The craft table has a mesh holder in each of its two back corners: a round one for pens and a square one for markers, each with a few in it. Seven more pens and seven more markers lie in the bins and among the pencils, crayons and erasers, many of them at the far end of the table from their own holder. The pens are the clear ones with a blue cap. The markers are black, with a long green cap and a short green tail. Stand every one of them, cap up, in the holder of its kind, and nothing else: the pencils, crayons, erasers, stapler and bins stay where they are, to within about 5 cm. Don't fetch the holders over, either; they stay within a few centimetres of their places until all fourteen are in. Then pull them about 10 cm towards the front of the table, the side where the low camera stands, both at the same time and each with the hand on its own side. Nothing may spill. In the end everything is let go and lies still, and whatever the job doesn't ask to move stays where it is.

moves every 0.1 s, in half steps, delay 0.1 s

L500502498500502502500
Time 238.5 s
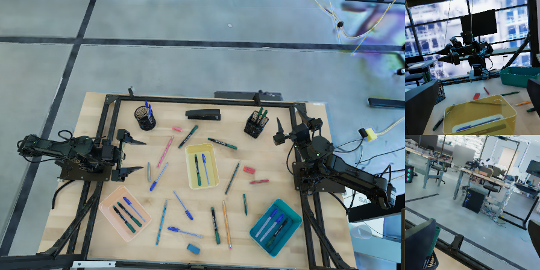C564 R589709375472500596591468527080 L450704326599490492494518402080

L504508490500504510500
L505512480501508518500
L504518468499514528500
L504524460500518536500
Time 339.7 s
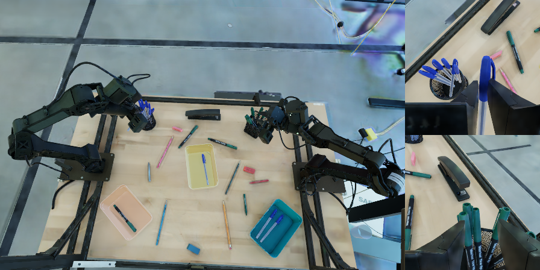C564 R561720379436553556555480581027 L444694369539583540565505425007

L489492517498482492494
L496496508500492496494
hold
hold
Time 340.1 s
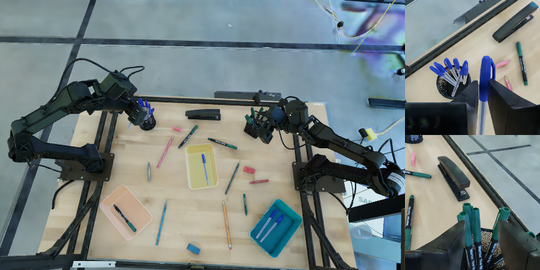C564 R561720379436553556555480581027 L442693372538582543574501433007

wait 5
R498502496498498500500
R487504487496494498500
R475508473492488494500
R460510456488482493500
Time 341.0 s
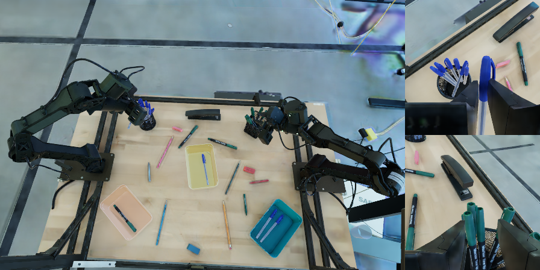C564 R559720377435555553552481583027 L442693373538582543574501433007

R451514440483476489500
R444520425481472485500
R444522409481468483500
R447522392481464479500
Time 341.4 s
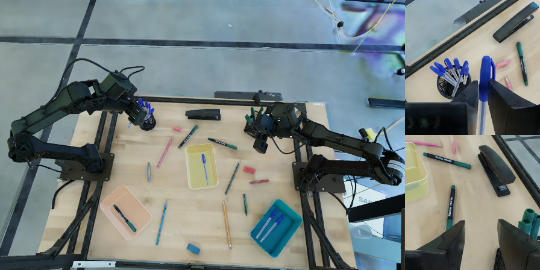C564 R548724361433567531532488594027 L442693373538582543574501433007

R454524380481460475500
R462524368483458471500
R473524359486458469500
R489522354490458466500
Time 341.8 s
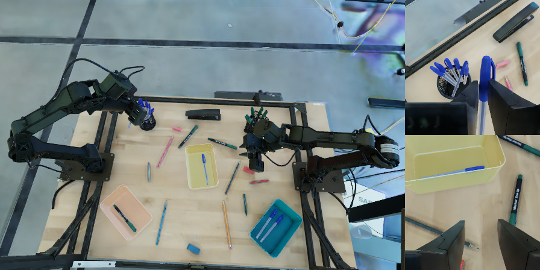C564 R540729335442582504502497600027 L442693373538582543574501433007

R505522352494456464500
R521520353498456464500
R537518358502456464500
R550516367506458466500
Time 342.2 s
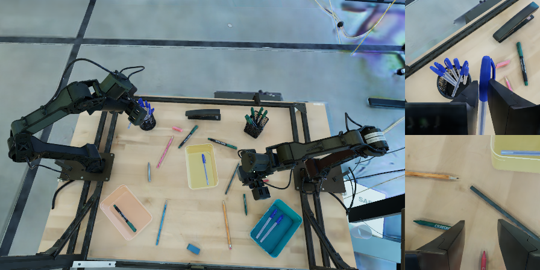C564 R543733310463592489475501597027 L442693373538582543574501433007

R558514381508460468500
R565512393513462471500
R568510407515464475500
R568508421515466479500
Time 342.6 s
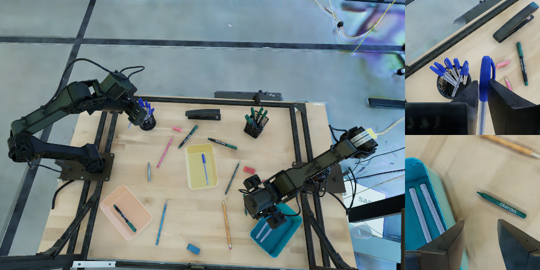C564 R555735287487599489450503586027 L442693373538582543574501433007

R565504437515470481500
R560502449515476485500
R548502462512482489500
R535502474508486494500
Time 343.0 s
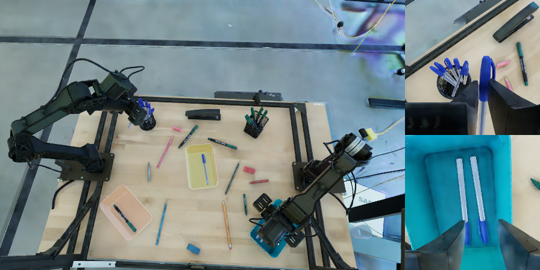C564 R567736274500600498434501575027 L442693373538582543574501433007

R519500485506492496500
R508500494
hold
hold
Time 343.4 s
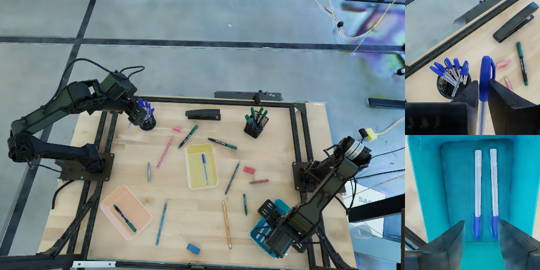C564 R571736272503600502430501571027 L442693373538582543574501433007

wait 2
R498512496500500500493 L496500510510504490494
R494522494500500500493 L493500522517510479494
R492526492500500500495 L491502530523510475494
R494528492 L493502528523510475494
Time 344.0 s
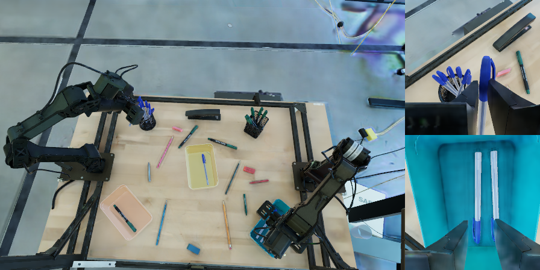C564 R570739271503600502430501571021 L441693375547574548572499430007

R494528492 L491504526523510477494
R496528492 L491502526523510477494
R496528494 L493506524523510477494
R496530496 L493506526523510475494
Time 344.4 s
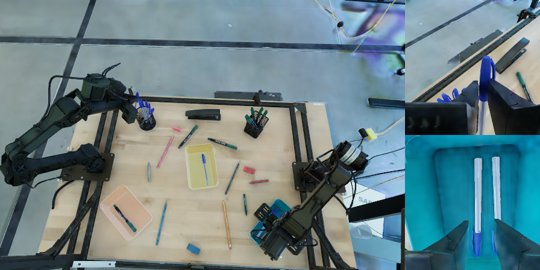C564 R569744270503600502430501571020 L439694381562557554567499426007

R496530494 L493506526523510475494
R496530494 L491506526523510477494
R496528496 L493514520519508481494
R498528500 L495520518515508483494
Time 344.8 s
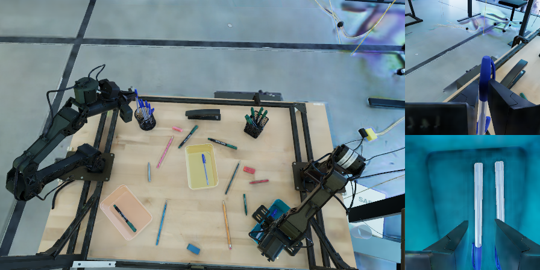C564 R568751269503600502430501571020 L438696387574535557561499421007

R500528500 L497524512511506487494
R500530500 L496524510510504490494
R500526500 L498528504504502496494
R500522500 L498530502
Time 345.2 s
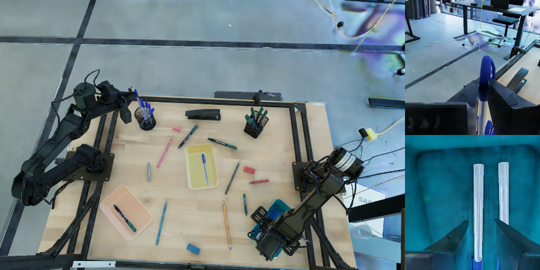C564 R568756269503600502430501572020 L437700389578526557559499420007

R500518500 L500530500
R500516498 L498530502
R500510500 L496528504498500496494
L494528506494500494494
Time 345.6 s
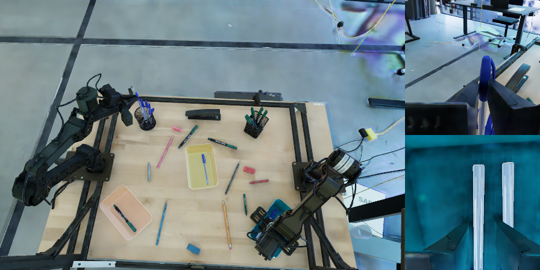C564 R568759269503600502430500572020 L437706389578525557559499419007

R500502502500498500480 L492528506494500494494
R502500500500498500480 L492530506494500494494
R500502500500500500490 L494528506494500494494
R502502500500500500494 L494528506494500494494
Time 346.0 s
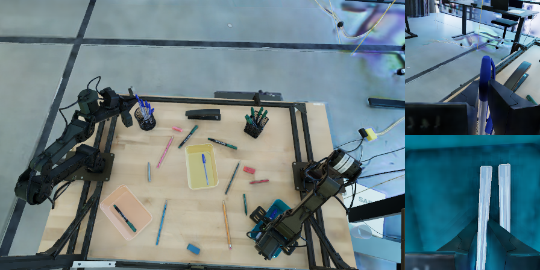C564 R568759269502600502430500571007 L436711391579524556559493420007

R502492500500500500494 L494528506496500494494
R502482502500500498494 L494528506496500494494
R502474500 L492528506494500494494
R498470498 L492528506494500494494
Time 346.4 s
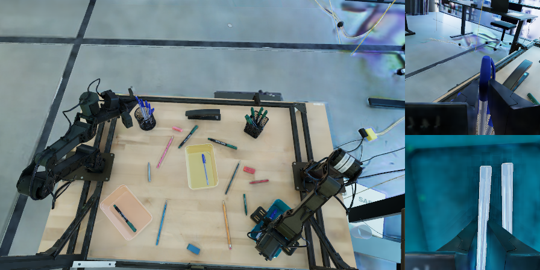C564 R568758269503600502430501571007 L435716392580523556559488420007

R498470498 L492528506494500496494
R498470500 L494528506494500496494
R498472500 L494528506494500494494
R498472500 L494528506496500494494
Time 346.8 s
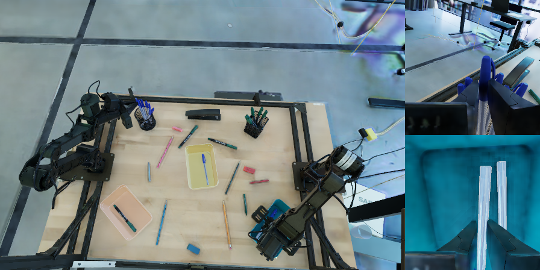C564 R568752269503600502430501571007 L433722393580523555559482421007

R498472498 L494526504496500496494
R498470498 L496522502496500496494
R498470500 L498520500
R500470500 L500516500
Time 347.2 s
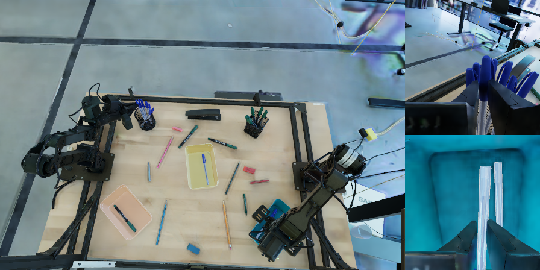C564 R568747269503600502430501571007 L432726394581522554558478422007

R498472500 L500510500
R498472500
R498472498 L500502500500500500514
R500470498 L500502500500500500511
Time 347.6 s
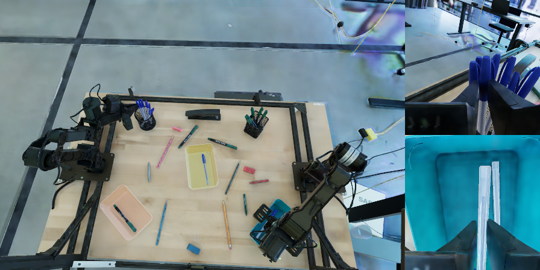C564 R568742269503600502430501571007 L432728394581522554558478422008

R498482500500546502494 L500502500500500500509
R498492500500592502494
R498498500500616502494 L500490500494500506500
R498498500500612500494 L500480500491500512500
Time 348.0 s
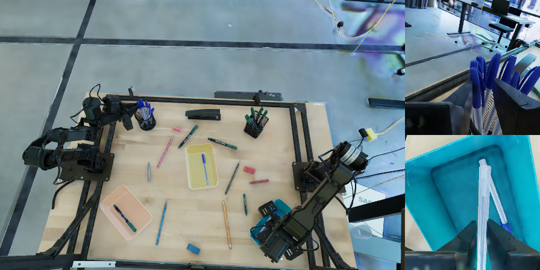C564 R569739269503600502463499593007 L432727394581522554558478422018

R498498500500568500494 L500486500492500510500
R500498500500562500494 L500486500494500508500
R500498500500572502494 L500482500494500510500
R500498500500574502494 L500482500492500510500
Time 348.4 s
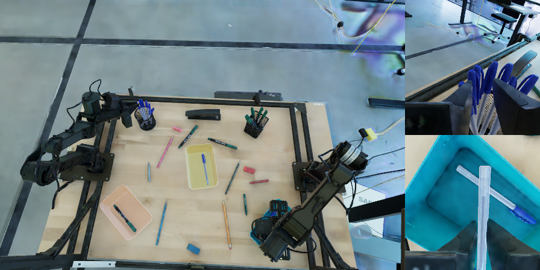C564 R569739269503600502517498598007 L432725394579531553560478423018

R500498500500566500494 L500486500494500510500
R498498498500562500494 L500484502494500508500
R498498498500564500494 L500486500494500508500
R498498500500552502494 L500488500494500506500
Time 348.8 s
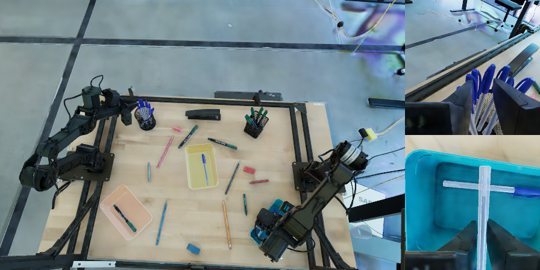C564 R569739268503600502565496576007 L432722394577540550561478424018

R496488500500542502494 L500484500492500510510
R494478500500538500494 L500476502491500514510
R492470500498538500494 L500474500494500510506
R492470502498540500494 L500474500
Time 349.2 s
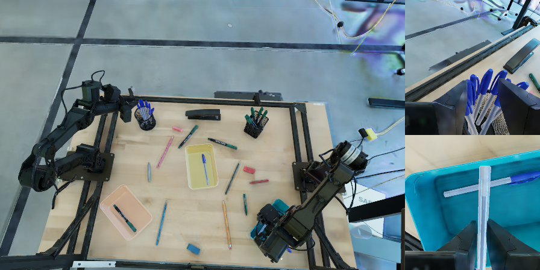C564 R569737267503600502582497557007 L432719394573548548563479425027

R494482500500524502494 L500484500
R498492500500508502494 L500494502
hold
hold
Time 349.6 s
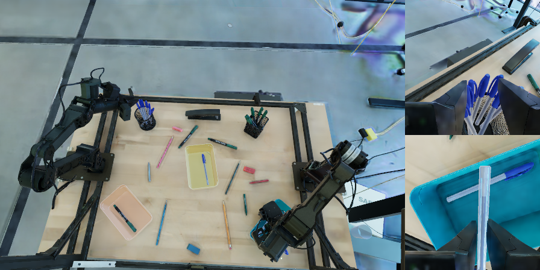C564 R568734267503600502589497545007 L432716394573548548563479425027

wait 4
R492500500498506500494
R474500501494518504494
R448500509488534509494
R423500516483550513494
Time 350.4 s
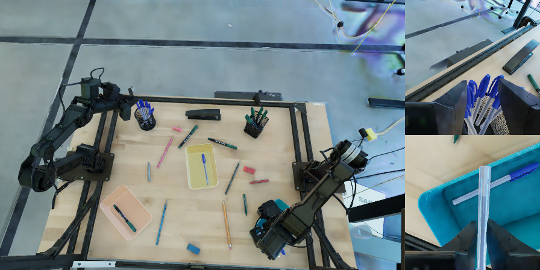C564 R564734268500600499593500538007 L432716394573548548563479425027

R399498527477566515494
R384492542471576519494
R371486562469586522494
R364480585465592524494
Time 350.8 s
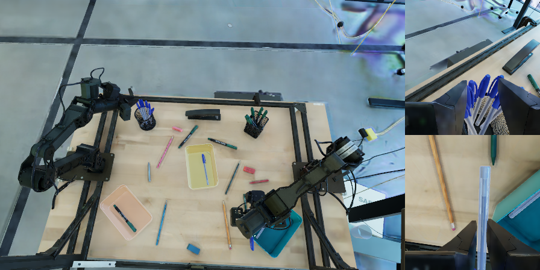C564 R544733274484598486599514491007 L432716394573548548563479425027

R363472607461594526494
R372466624461592528494
R383460642461590530493
R399456653461586532494
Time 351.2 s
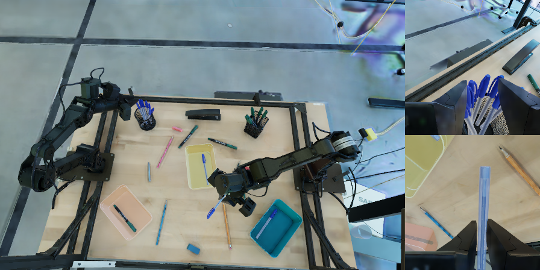C564 R516728295456588483568520429007 L432716394573548548563479425027

R419454656463580532494
R441452651467570532494
R461458636473560527494
R476464615477548523494
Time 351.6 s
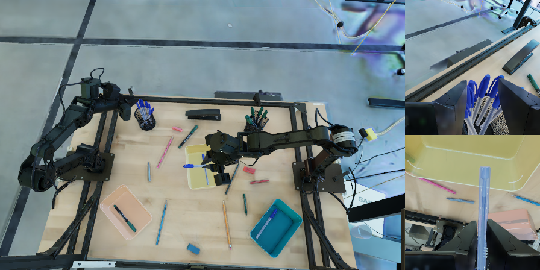C564 R500719325431573495517509402007 L432716394573548548563479425027

R486472587483534519494
R495486554490520510494
R499496518496506504494
hold
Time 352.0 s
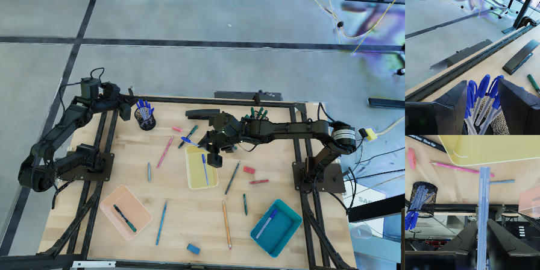C564 R497714341424565505495501400007 L432716394573548548563479425027

hold
hold
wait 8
L506498498500504500500
L522494491502508500500
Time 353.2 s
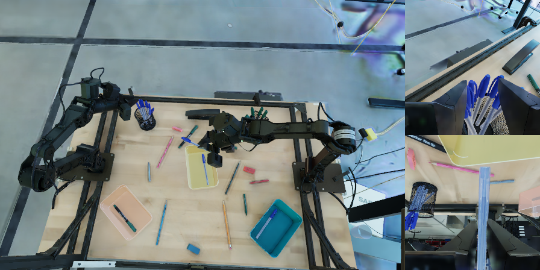C564 R497714341424564504495500400007 L432716394573548548563479425027

L543488482506516500500
L561482473510522502500
L576474460512528501500
L589470446512534499500
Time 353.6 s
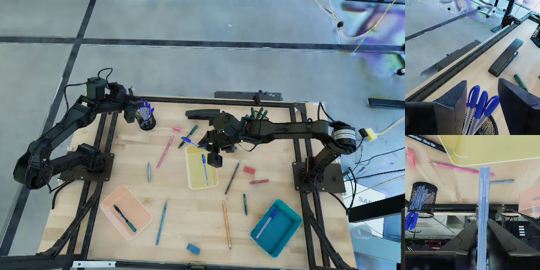C564 R497714341424564504495500400007 L441713389579547541553483417027

L597466433512536497500
L598464419514538497500
L596462405514540495500
L589460396514540491500
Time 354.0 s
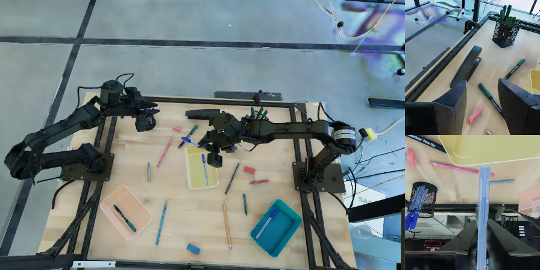C564 R497714341424564504495500400007 L460707375588543523529491405027

L579460390512538491500
L565462393510534492500
L551466399506530492500
L536472412504524492500
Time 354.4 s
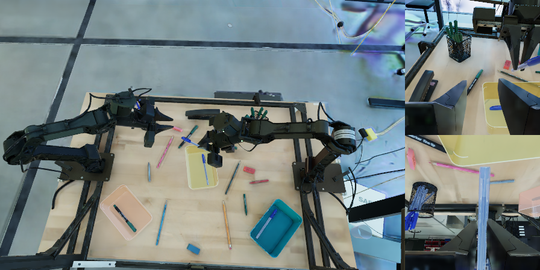C564 R497714341424564504495500400007 L476699351593535500501498400027

L525478431504518494500
L514488459502510496500
L505494484
hold
